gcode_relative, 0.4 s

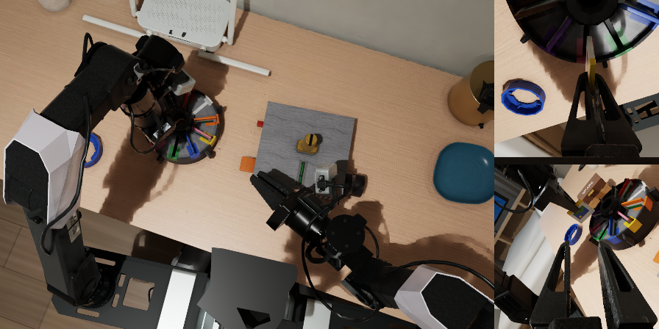R 244 29 182, 51 85 -10, 51 -39 -77, 22. L 311 249 124, -1 0 -100, -56 -83 0, 4. Camera 99 21 929, 22 5 -98, 21 -98 0

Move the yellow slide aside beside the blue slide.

T1 G91 G1 X0.0 Y0.0 Z0.0 A0.0 B0.0 C0.0 S22.4
T2 G91 G1 X-6.3 Y-8.9 Z3.9 A-0.2 B-0.6 C14.7 S0.0
